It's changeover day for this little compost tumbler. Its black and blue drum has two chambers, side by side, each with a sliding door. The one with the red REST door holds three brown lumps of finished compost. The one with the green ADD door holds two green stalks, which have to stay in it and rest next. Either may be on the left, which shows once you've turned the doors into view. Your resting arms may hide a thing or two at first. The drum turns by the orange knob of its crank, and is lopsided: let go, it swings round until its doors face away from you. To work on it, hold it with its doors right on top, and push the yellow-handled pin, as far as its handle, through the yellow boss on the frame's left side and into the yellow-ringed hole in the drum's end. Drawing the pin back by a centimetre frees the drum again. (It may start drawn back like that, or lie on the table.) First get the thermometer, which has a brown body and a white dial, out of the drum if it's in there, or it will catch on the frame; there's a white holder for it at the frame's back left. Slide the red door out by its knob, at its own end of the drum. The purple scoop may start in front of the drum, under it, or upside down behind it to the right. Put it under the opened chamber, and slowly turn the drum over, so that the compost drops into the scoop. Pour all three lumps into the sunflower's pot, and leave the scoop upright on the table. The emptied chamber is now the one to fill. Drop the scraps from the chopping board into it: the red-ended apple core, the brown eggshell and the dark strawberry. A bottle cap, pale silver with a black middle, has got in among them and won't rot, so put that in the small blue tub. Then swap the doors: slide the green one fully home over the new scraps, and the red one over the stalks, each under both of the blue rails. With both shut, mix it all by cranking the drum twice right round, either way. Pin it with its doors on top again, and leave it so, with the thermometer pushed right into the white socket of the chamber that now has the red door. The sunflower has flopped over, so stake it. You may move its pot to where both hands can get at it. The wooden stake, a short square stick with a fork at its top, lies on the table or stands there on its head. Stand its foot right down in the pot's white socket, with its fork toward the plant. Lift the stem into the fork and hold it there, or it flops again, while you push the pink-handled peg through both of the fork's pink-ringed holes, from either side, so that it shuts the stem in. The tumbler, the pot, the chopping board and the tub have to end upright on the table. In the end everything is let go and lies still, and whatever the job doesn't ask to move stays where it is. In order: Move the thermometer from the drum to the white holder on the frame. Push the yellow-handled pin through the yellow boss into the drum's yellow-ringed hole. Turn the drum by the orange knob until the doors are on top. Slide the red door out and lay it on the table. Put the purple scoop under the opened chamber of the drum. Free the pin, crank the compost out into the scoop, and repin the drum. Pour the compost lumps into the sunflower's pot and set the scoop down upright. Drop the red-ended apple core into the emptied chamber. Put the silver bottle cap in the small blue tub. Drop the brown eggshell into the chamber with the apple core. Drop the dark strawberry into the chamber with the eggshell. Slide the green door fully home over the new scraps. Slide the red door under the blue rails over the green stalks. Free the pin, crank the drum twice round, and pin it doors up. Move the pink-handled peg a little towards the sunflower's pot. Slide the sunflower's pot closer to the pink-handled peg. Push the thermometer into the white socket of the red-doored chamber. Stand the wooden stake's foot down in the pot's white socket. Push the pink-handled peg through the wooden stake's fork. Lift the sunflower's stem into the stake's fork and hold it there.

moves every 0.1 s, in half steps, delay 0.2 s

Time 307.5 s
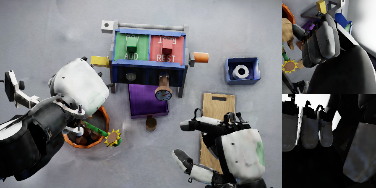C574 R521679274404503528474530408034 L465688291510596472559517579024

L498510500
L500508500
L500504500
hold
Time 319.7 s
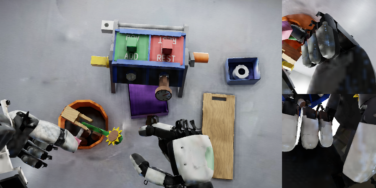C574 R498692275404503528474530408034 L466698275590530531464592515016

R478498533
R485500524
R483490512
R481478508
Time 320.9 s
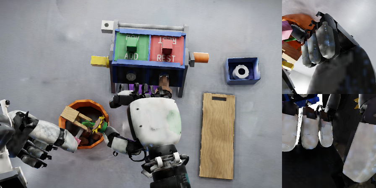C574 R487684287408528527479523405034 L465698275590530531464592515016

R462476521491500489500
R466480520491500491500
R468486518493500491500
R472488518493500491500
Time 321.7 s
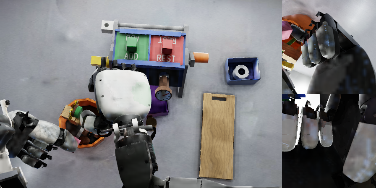C574 R477679293414546523481514403035 L465698275590530531464592515016

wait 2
L504500503500492500490
L509500505500486500490
L512500502500486498490
L512500502500486498490
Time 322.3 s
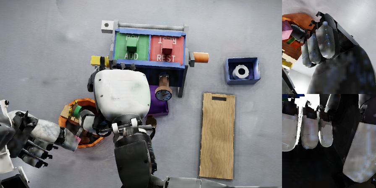C574 R477679293414546523481514403035 L466698276589530535464592514016

L508500501500492500490
L504500498
hold
hold
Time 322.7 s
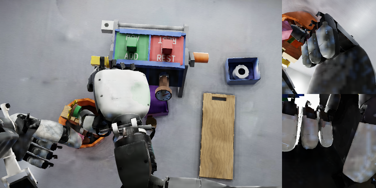C574 R477679293414546523481514403035 L468698276586529542463592511016

hold
L503498506
L505498511
L508498517498500500490
L508500519
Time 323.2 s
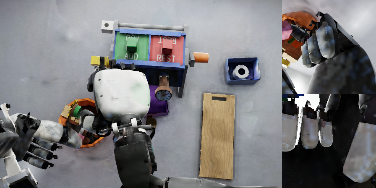C574 R477679293414546523481514403035 L467698277586530542463592510016

L508500513
L505500505
hold
hold
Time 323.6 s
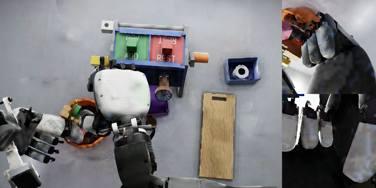C574 R477679293414546523481514403035 L468698279586530541463592510016

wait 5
L502500504498498500490
L503500510
L505502511500496500490
L504502514
L503502506
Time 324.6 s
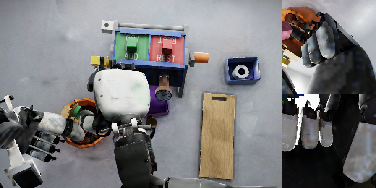C574 R477679293414546523481514403035 L469698280585531542462592508016

hold
hold
hold
hold
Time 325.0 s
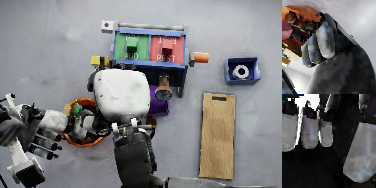C574 R477679293414546523481514403035 L470698281585531543463592508016

L498500500500498500520
L500500500500498500520
L500500500500500500516
L500500500500500500509
L500500500500500498507
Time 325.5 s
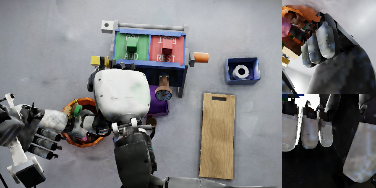C574 R477679293414546523481514403035 L469698281585531543462592508021

L500500498500500498506
L500498500500500500505
L500498500500500500505
hold
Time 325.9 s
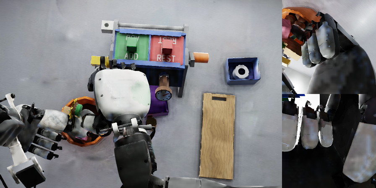C574 R477679293414546523481514403035 L470698281585530543463593508025

hold
L495500491
L490498481
R506502497502486504500 L475498461498498498500
R514506496503474506500 L461500445498494496500
R519508506505466505500 L461486449510506517500
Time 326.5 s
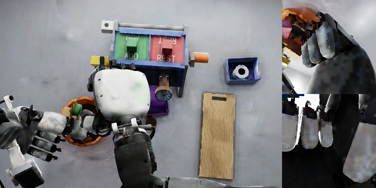C574 R476679293413545521483514402035 L469697279585529543464593508025

R520508516507464507500 L468468458523520537500
R537508507504482503500 L515418478543518523500
R558510497501502496500 L551384489557516507500
R567488471499506496500 L530408468519502490500
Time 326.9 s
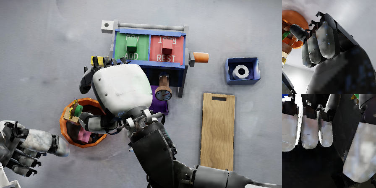C574 R476679292408538502505517402035 L461694272582538542450584522025

R566468449 L491446447477486481500
R584444429504504503500 L461486465459480481500
R600430419507508505500 L456502486455482478500
R613440421517528524500 L468508502474488489500
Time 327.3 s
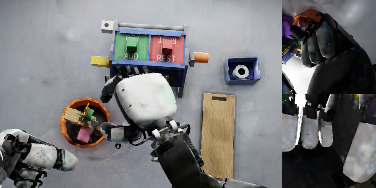C574 R487676285408539502505516401035 L467680264586530542458587525025

R618452430526546545500 L474510513494492503500
R629512465536538548500 L493502505
R631556499545524549500
R627568502518508516500
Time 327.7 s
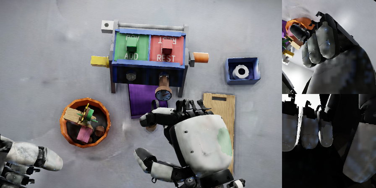C574 R505662272403511523481529406035 L461680264585531544462592508025

R618560489486496484500
R571524491485496480500
R539498503498502486500
R510496501
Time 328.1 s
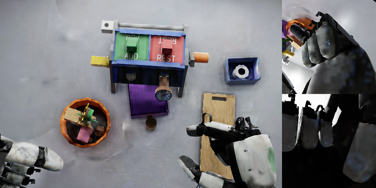C574 R525672271404499527474530408035 L461680264585530544463592508025

hold
hold
hold
hold
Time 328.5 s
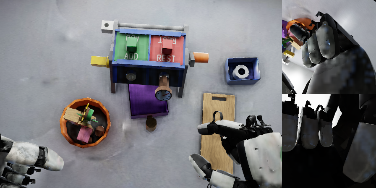C574 R528672271404502527475531408035 L462680264585530543463592508025

hold
hold
hold
hold
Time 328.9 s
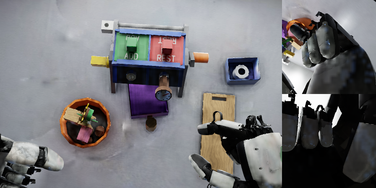C574 R528671271404502527475531408035 L462680264585530543463592508025

hold
hold
hold
hold
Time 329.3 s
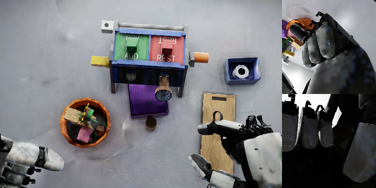C574 R528671271404502527475531408035 L462680264585530543463592508025

hold
hold
hold
hold
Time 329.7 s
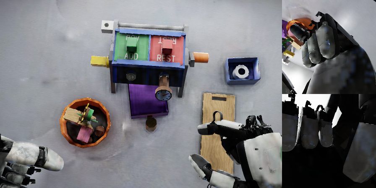C574 R528671271404502527475531408035 L462680264585530543463592508025

done
